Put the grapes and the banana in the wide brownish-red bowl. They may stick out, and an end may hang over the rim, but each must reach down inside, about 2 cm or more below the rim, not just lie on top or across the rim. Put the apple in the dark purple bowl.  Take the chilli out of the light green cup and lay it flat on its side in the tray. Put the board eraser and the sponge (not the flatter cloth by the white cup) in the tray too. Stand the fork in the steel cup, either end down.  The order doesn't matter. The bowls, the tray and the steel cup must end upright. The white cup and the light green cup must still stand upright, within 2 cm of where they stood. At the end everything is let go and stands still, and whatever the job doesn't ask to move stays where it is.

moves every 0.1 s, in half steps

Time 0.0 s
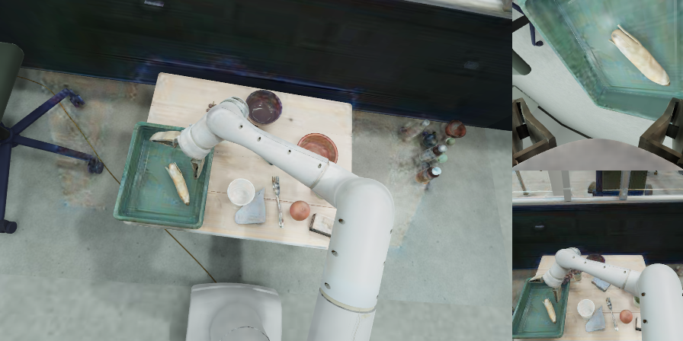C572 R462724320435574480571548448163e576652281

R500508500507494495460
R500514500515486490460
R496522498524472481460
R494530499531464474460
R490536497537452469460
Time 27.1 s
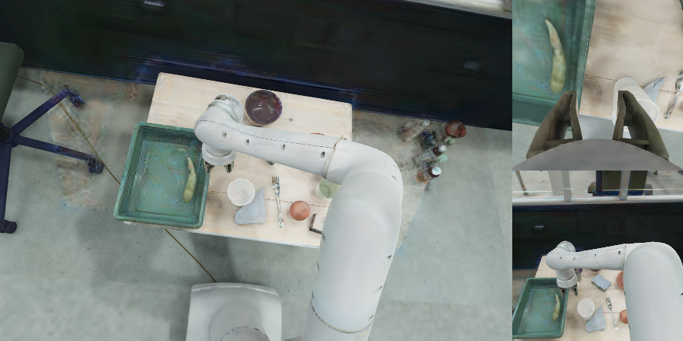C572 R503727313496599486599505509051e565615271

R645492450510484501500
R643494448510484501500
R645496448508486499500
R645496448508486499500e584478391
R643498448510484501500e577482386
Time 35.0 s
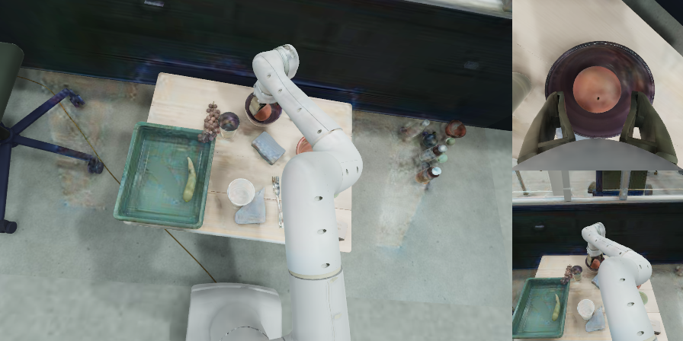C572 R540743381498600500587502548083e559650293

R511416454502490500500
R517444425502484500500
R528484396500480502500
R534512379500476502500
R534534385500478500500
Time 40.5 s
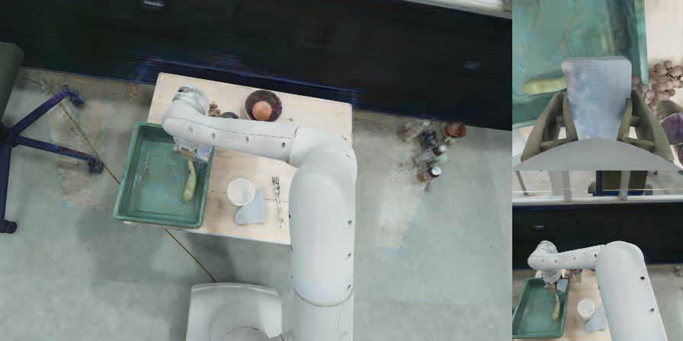C572 R479734336498600499530501595071e547626286

R365554486498470500490
R381570486498474500490
R396584488498478500490
R439588491498486500490
R469582494500492500490
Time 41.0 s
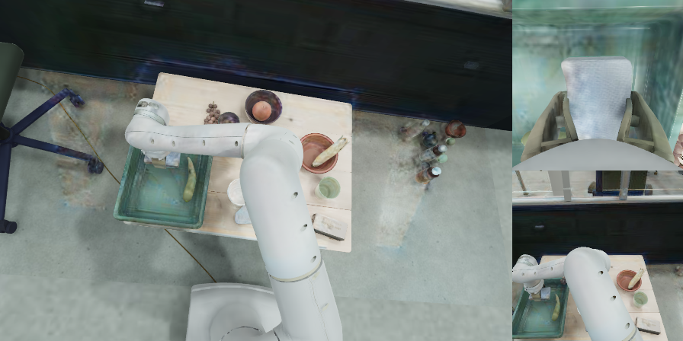C572 R455752335497600498512502599071e528639296

R494562499
R498544496
R500520500
R500506500
hold
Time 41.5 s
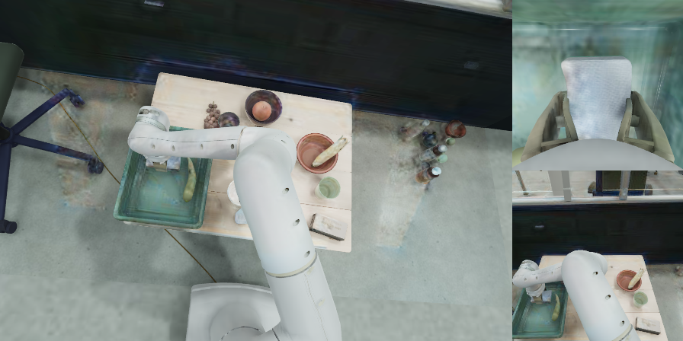C572 R454760334498600498511502599071e525644298

hold
hold
R500500500500500500514
R500500500500500500514
R500500500500500500511
hold
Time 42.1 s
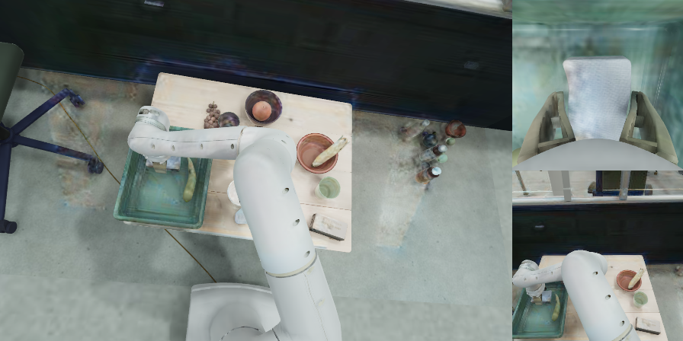C572 R454760334498600498511502599084e525644297

hold
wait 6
R500482500
R500462500
R505428507500506500500
R512406515500512500500
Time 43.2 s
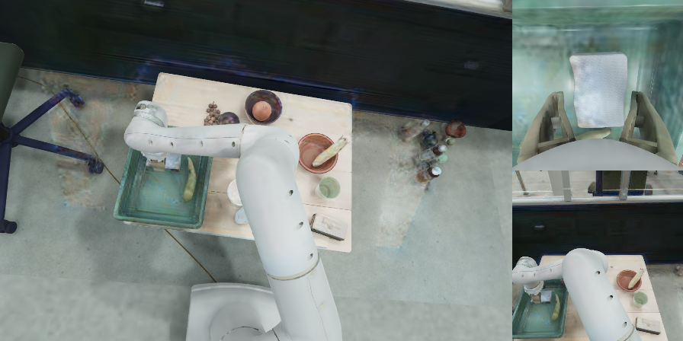C572 R455751334499600497514503599084e527640296

R532398547502536502500
R553400568502556502500
R573420588502570500500
R580438597502580500500
R585458601502584500500
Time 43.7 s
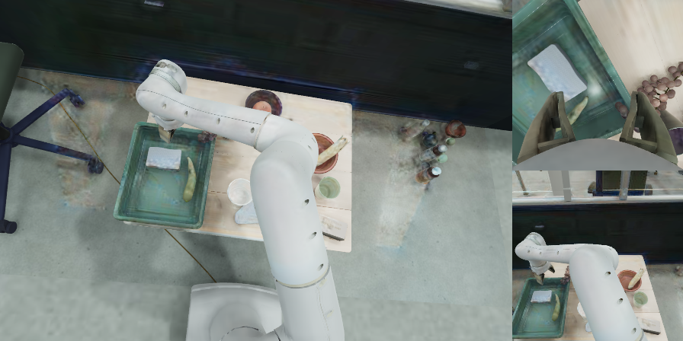C572 R469731352497600500567502574084e533634294

R587470602500586500500
R589486600500586500500
R587494600500588500500
R582512593498582498500
R573530586500574498500e471560528
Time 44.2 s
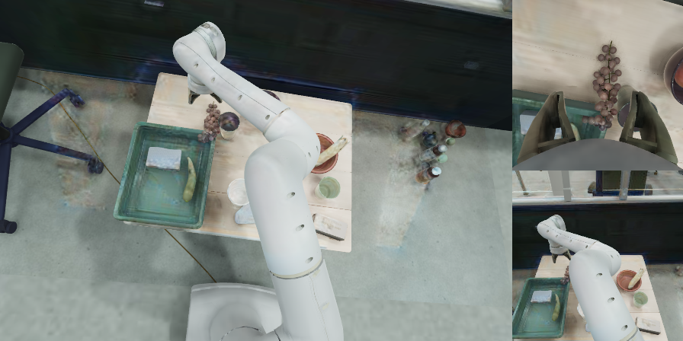C572 R487727375498600502599502510084e533642297

R543558555500548500500e475554523
R526572533500524498500
R509566509498510498500
R502550500
R498524500
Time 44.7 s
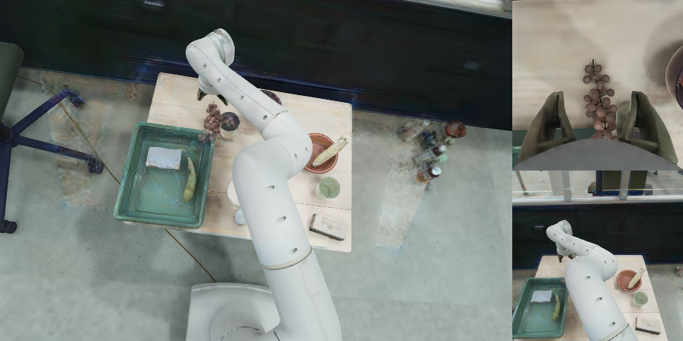C572 R493741383498600502599502485084e530653301

R500508498
Re498492498
hold
hold
R498496500
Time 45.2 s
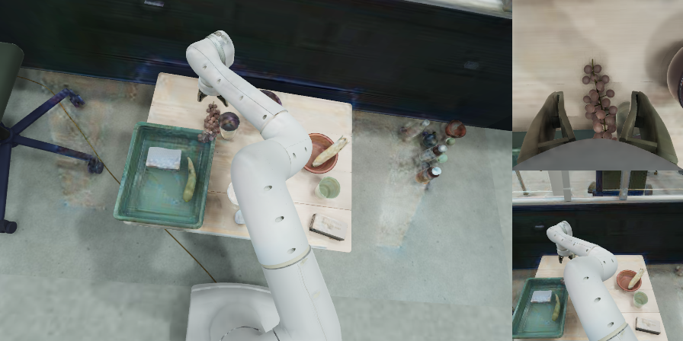C572 R493742383499600502599502485084e529653301

hold
hold
hold
hold
hold
R498518500500500500494
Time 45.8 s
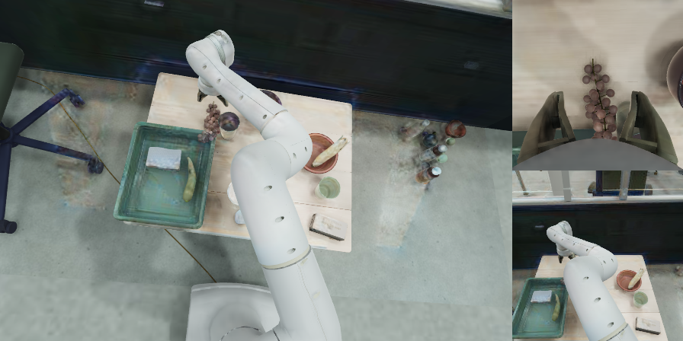C572 R493742383498600502599502485083e529653301

R498536500500500500494
R500562498
R500578498
R500574498
R500564498
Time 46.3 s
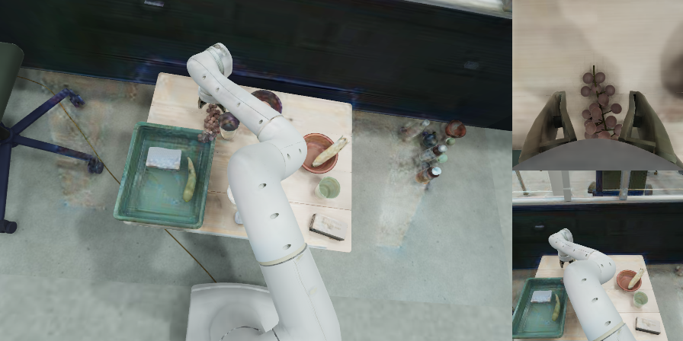C572 R492756383498600502599502485078e528660303

R502546500
R502536498
R502518500
R502508500
R502504502
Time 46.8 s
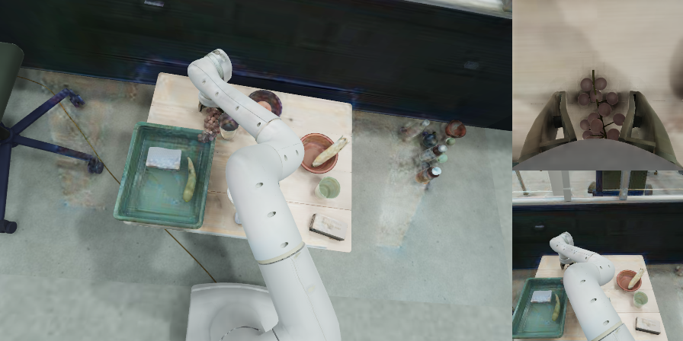C572 R492761383498600502599502485078e527664303

R502504500
R502504500
hold
hold
hold
R500500500500500500460
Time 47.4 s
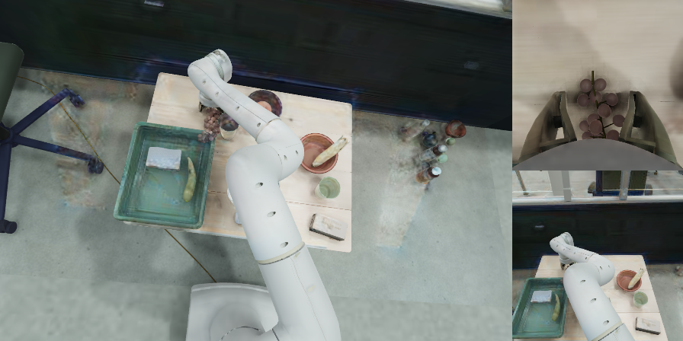C572 R492762383498600502599502485071e527664303

R500500500500500500460
R500500500500500500460
R500500500500500500460
R500500500500500500460
R500500500500500500460
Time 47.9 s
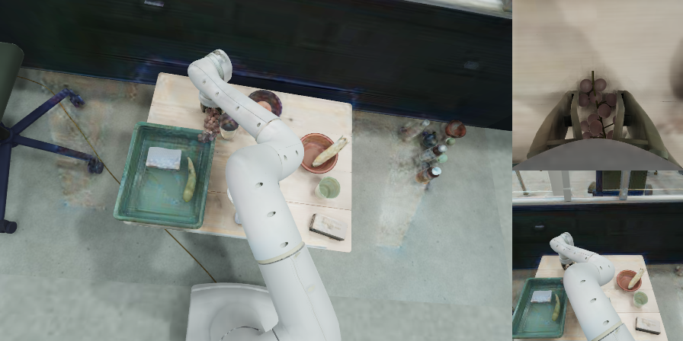C572 R492762383498600502599502485048e527664303

hold
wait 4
R498484502
R494466503
R491442507
R487424510
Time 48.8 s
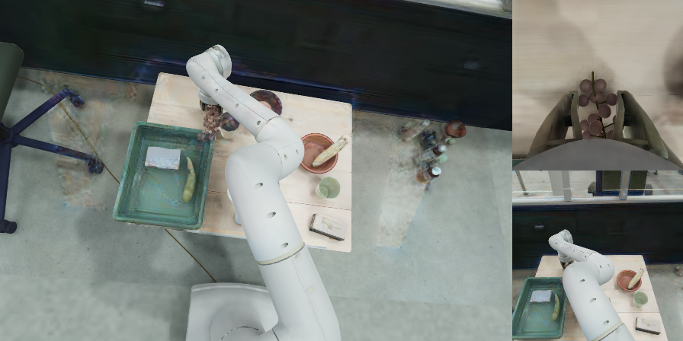C572 R492756383499600501599501485048e527661303

R484398514
R480376517
R488366516506500501490
R501370508506500499490
R541398493508504497490
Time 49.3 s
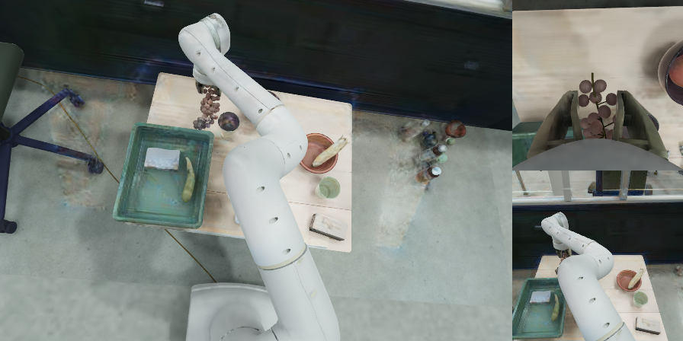C572 R491728384500600503599501485048e527648300

R573428483512506497490e562392462
R615462468513510494490e595390450
R641480465517512490490
R642496457515510492490
R640498455515510492490
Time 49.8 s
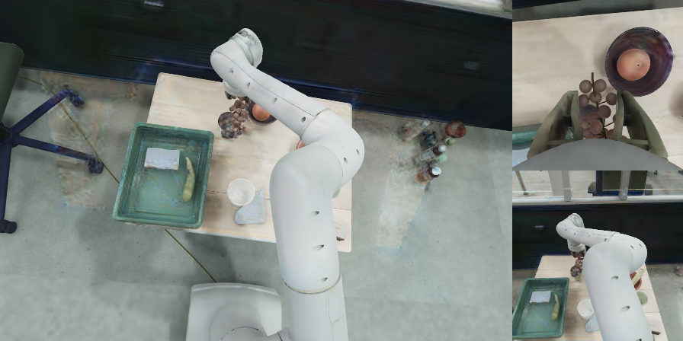C572 R518724376507598516598496478048e548626288

R642500455517510494490
R642502455517510494490
R643502452515512492490
R639504453515512494490
R637504453517510494490
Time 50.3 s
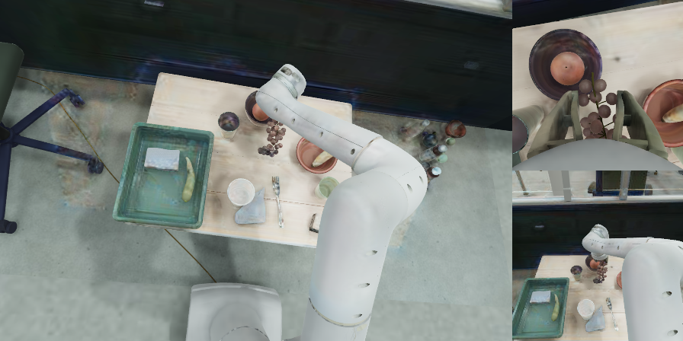C572 R552727366515594530595495470048e569616272

R641504453517510494490
R637508451515510494490e574486433
R637512451515510494490e571492435
R614528458514510496490
R590538465510508497490
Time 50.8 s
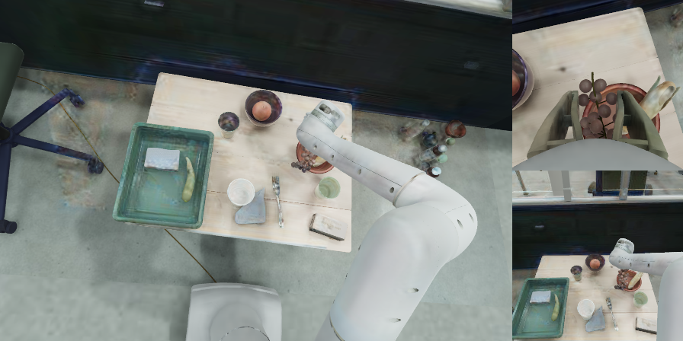C572 R582732356522588542592495462048e584614259

R548554478
R523566487
R503558494
R501544494
R502522496
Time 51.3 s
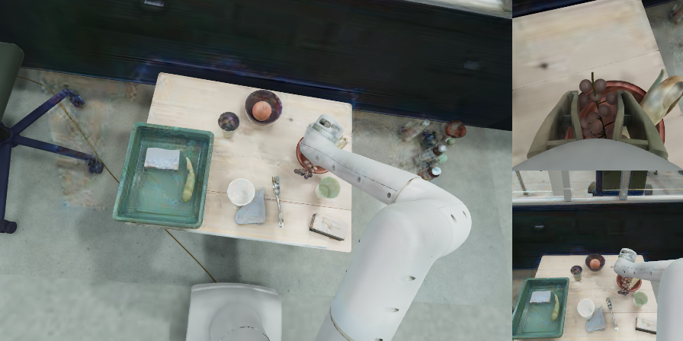C572 R586744354523588542592495461048e587619261

R500508498
hold
hold
hold
R500502498500500500520
R500502498500500500520
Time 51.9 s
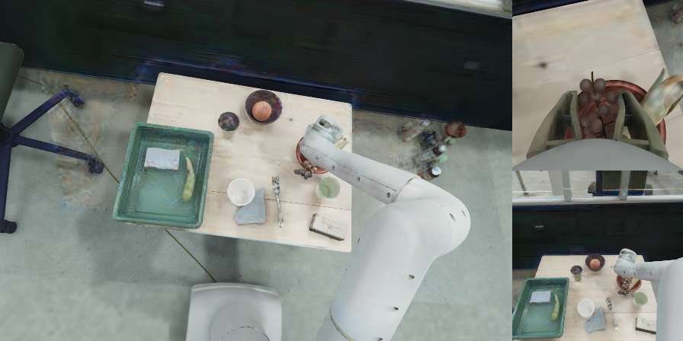C572 R586744354523588542592495461057e587619262

R500502498500500500516
hold
hold
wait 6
R498480498
R498462496
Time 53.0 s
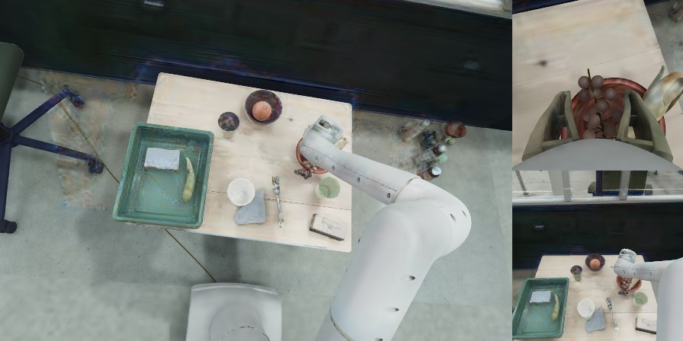C572 R586743353523588542592495461067e587618260

R501436478501510506500
R507426455501520512500
R518438417501540522500
R524456386498556531500
R533476371494562531500
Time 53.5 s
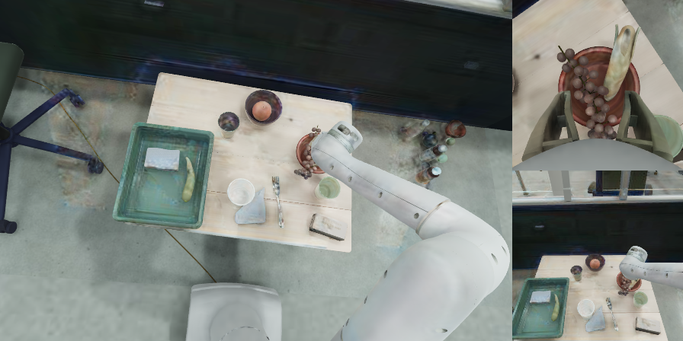C572 R586732334518593533573510433067e592608244

R534488369493564529500
R532500367493566527500
R532504367491568525500
R532508367489568524500
R532510369489568522500e528494414
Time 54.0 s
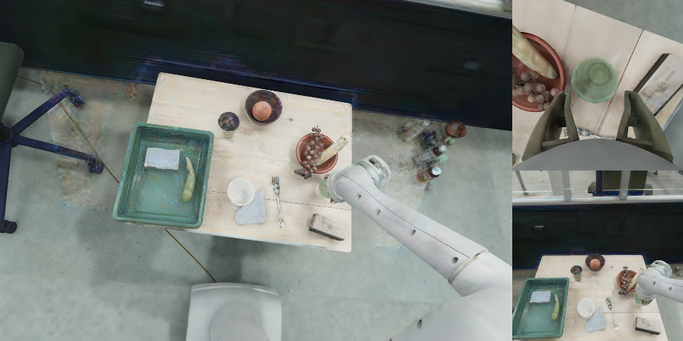C572 R590733305510598517523515404067e598603226

R531518371486566518500e527500422
R531528369484566516500
R524544398487552510500
R517554425491536505500
R507552461495518505500
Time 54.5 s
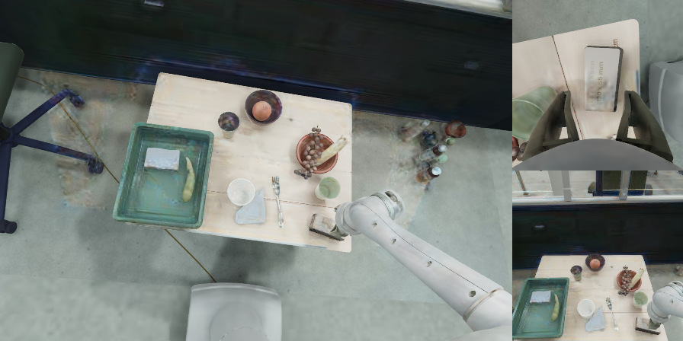C572 R596743278503600502470503405067e604605214

R506542485
R502522498
R500508498
hold
hold
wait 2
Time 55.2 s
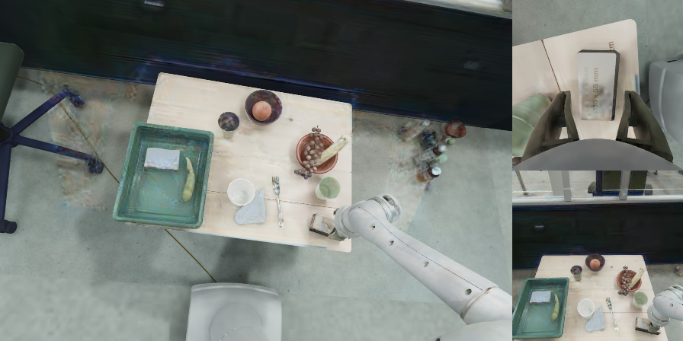C572 R596747277502600502469502405067e606608215

R500520500500500500530
R500542500500500500530
R500558498498498500517
R498564498
R498552498
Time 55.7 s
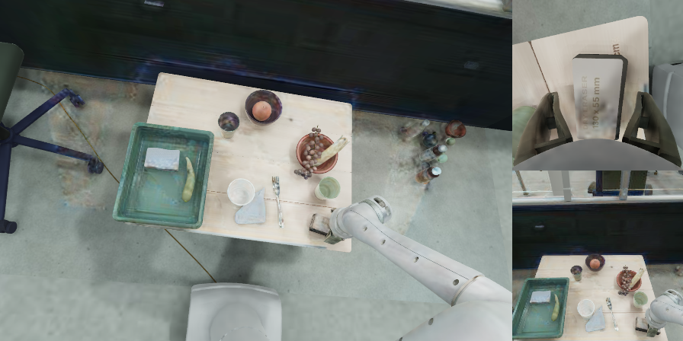C572 R597758277502600502469502405096e608614221

R498538498
R500518500
R498506502
hold
hold
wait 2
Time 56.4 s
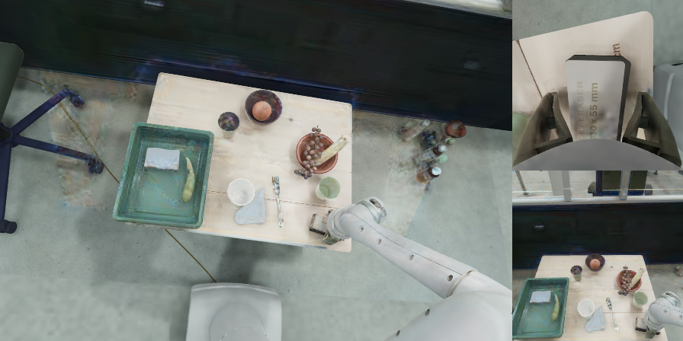C572 R596762277502600501470502405097e609616224

R502498502500502500460
R502498502500502500460
R500500500500500500460
R500500500500500500460
R500500500500500500460
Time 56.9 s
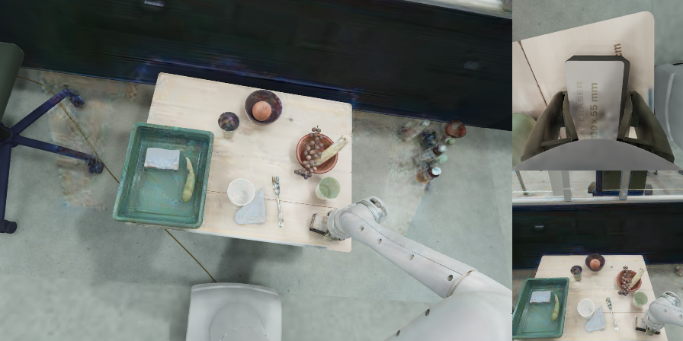C572 R596762277502600502469502405071e609616223

R500500498500500500460
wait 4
R500480500
R500460500
R502424502
R502400502
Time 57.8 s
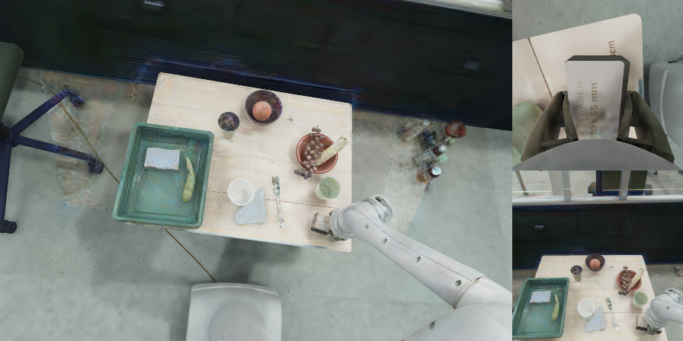C572 R595752276501600500469501405071e606611219

R483380508
R459370513502498498490
R420392522504494498490
R392418527504494498490
R368452526502492500490
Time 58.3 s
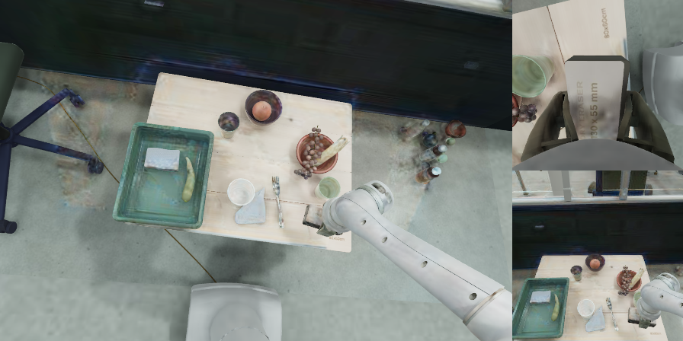C572 R577728280502600501470502405071e596597212

R360472529502490500490
R356490527500490500490
R356496527500490500490
R356500527500488500490
R354502528500490500490
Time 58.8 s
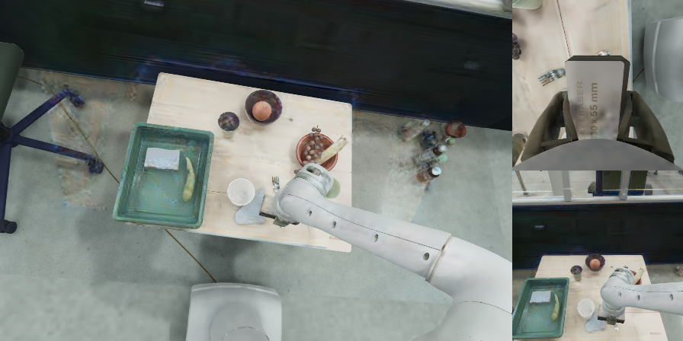C572 R542725286502600502474502403071e587596228

R352504524500490500490
R352504524500488500490
R350502526500488500490e448530603
R350502524498490502490e440534604
R347504521498490502490
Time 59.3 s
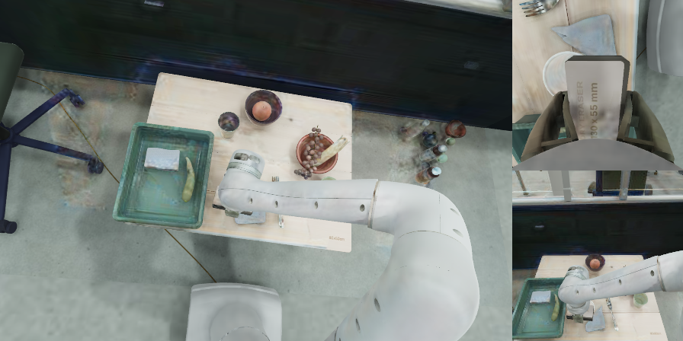C572 R506726293502600502480503402071e573602252

R350504522500490500490
R348506522500490502490
R352506522498490502490
R353514520498492500490
R353520520500492500490
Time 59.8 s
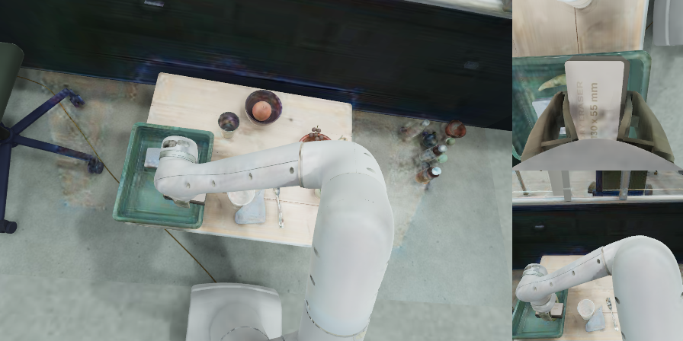C572 R474727299501600503485503401071e553609272

R361544517498492500490
R369564516498492500490
R402596508498494498490
R430616502
R468608498e449576544
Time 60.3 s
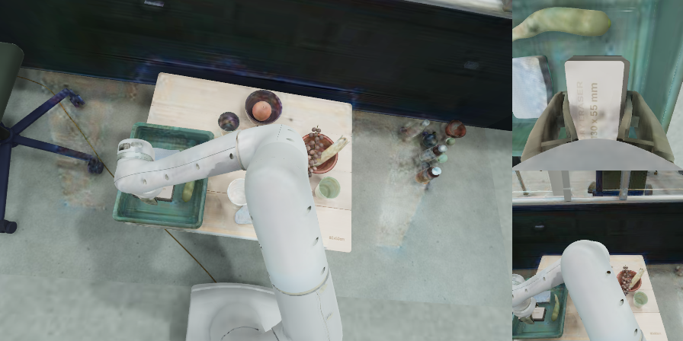C572 R446745303501600503489503401071e527625289

R487590494e472562532
R498562496
R500544498
R498522500
R498508498
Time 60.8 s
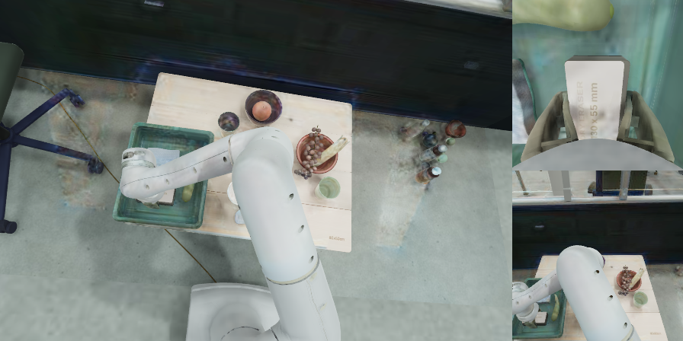C572 R445760303502600502490502401071e523635294

hold
hold
hold
R498500502500498500514
R500500500500498500514
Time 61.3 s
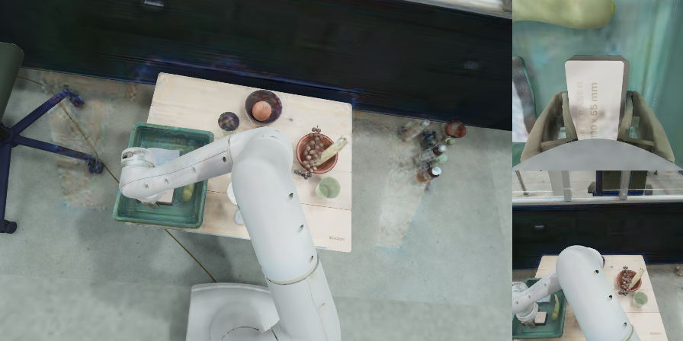C572 R445760303502600502490502401077e523635294

R500500500500500500511
hold
hold
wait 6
R500480500
R500458500
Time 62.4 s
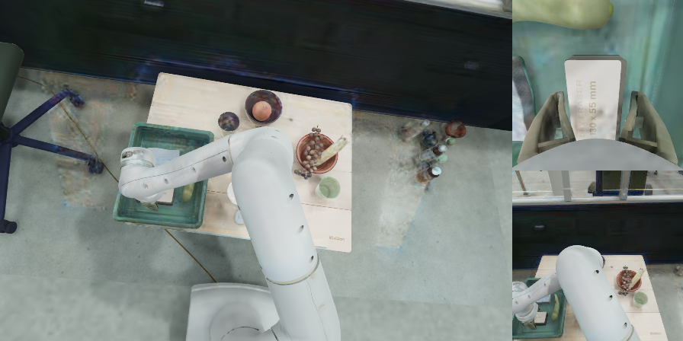C572 R445758302502600501490502400083e524633293

R512420501502494502500
R528398501504488502500
R568398498510472501500
R600408490514456500500
R628430489516450498500
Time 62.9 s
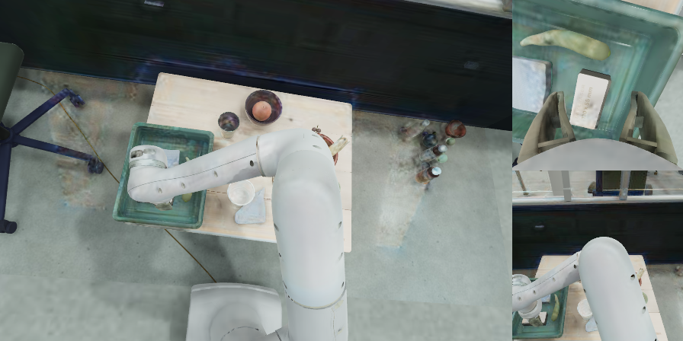C572 R459737298500600508519508402083e540617282

R637448487518446498500
R645466486518444496500
R647472486517444494500
R649476484517444492500
R649476482519446490500e598450377
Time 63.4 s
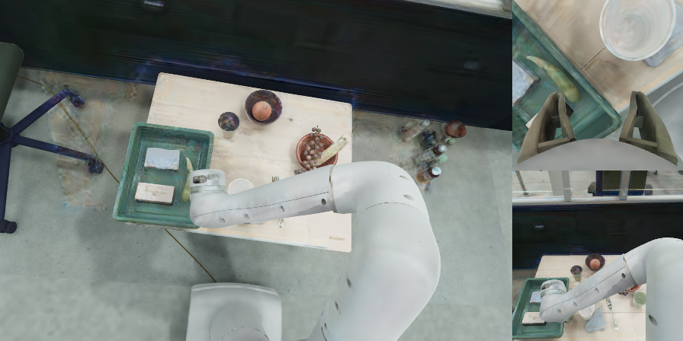C572 R495730292496598522570518430083e565602257

R649478482521446487500e587452369
R649480480519446488500
R653482479518446484500
R655484481520448481500
R653502483520450481500
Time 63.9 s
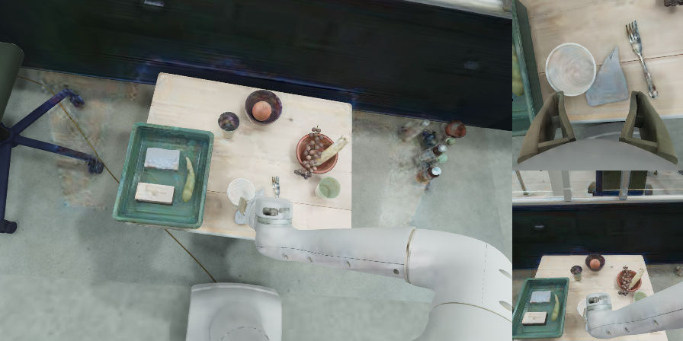C572 R531728286492593535597515482083e581592228

R652520488520450479500
R624558493514460482500
R597586500510470485500
R551608504503484494500
R523612507e569604574
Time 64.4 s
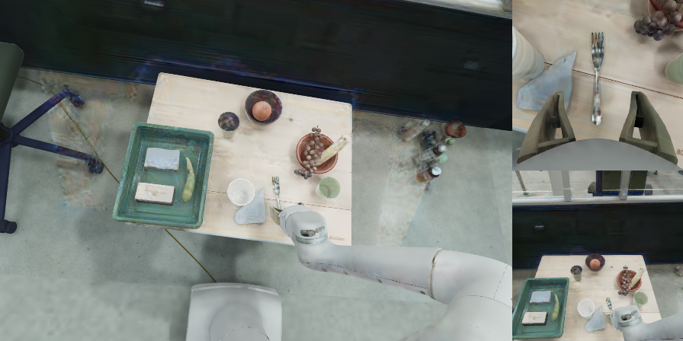C572 R556746288493589544599501514083e592600228

R503586508
R498560502
R500526502
R502510500
R504500502
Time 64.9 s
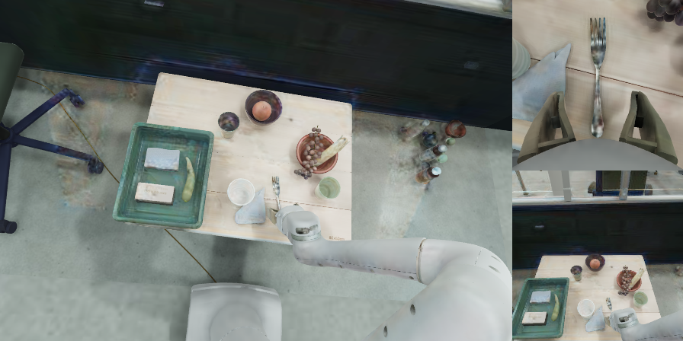C572 R556756289492590543599503513083e598611236

hold
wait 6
R500506502500498498460
R500510502500498498460
R496514502500498500467
R496510502500500500486
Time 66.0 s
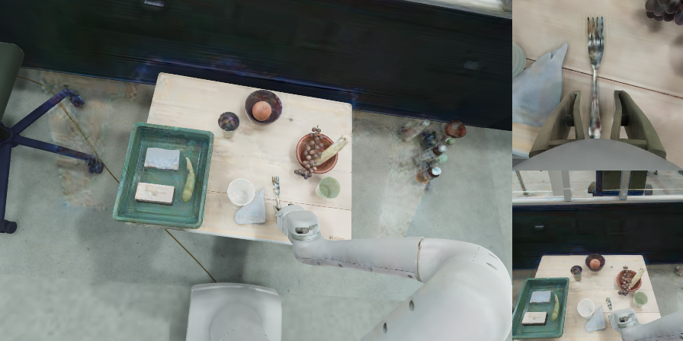C572 R556757290493590543599502513039e599613237

R496510500
R496512502
R494514503
R496510500
R496510500
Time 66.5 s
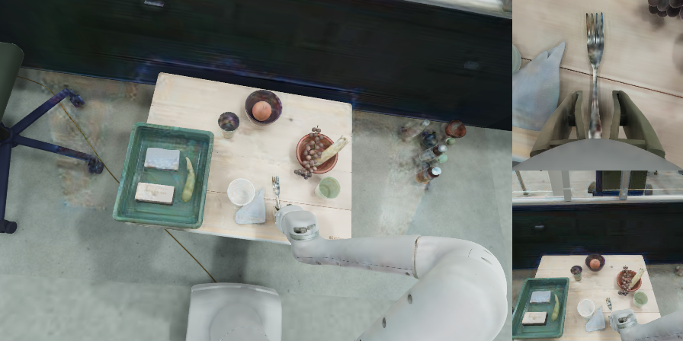C572 R556760290493590543599502513036e600616239

R496512502
R496516502
R496512500
R496510500
R496512502
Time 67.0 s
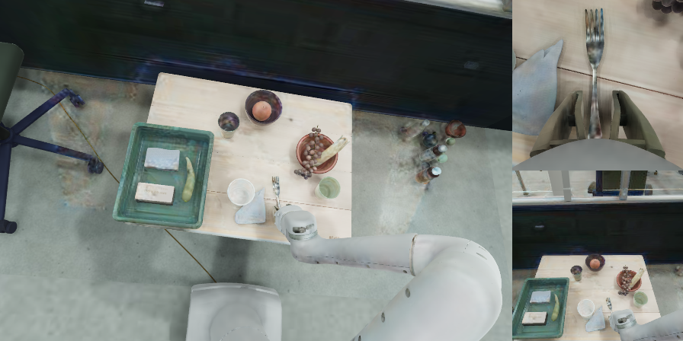C572 R556762291493590544599502513036e601618240

R496514502
R500500500
hold
hold
R494500501
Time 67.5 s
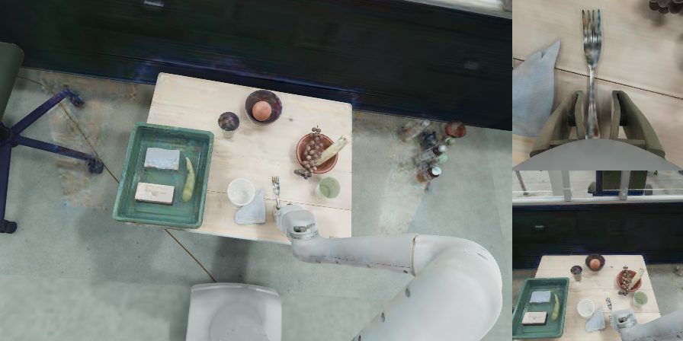C572 R557762291493590543599502512036e601618240

R494500501502500500464
R496500500502500500464
R498502498500500500479
R502502498500500500492
R502500498500500500492
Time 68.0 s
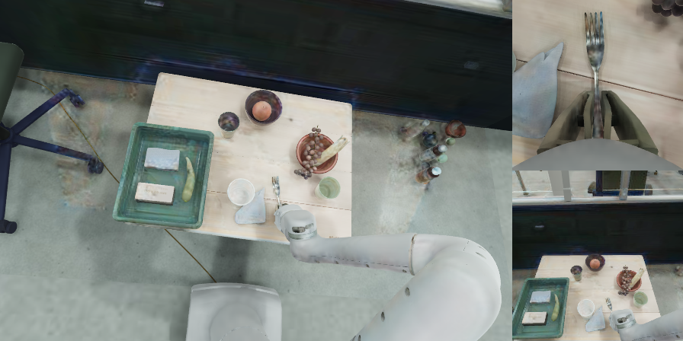C572 R556762291493589544599502513009e600617240

R502500498500500500492
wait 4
R500482500
R500462500
R483430526495508511492
R465410547490516521492
R453402576485522530492
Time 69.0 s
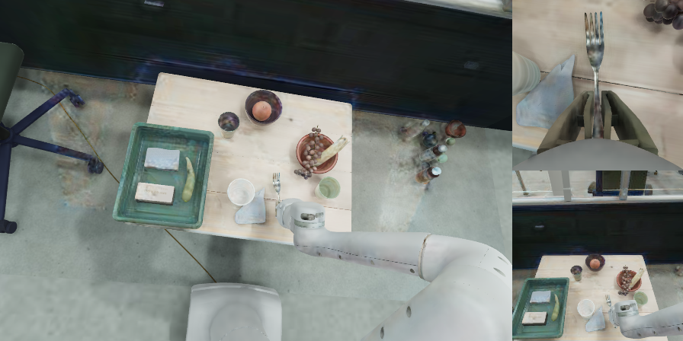C572 R553752292488592538599511505009e595607236

R463432561490516521492
R461440563492514519492
R463450547490514519492
R458442566488518520492e485490508
R460452553486516520492e506506503
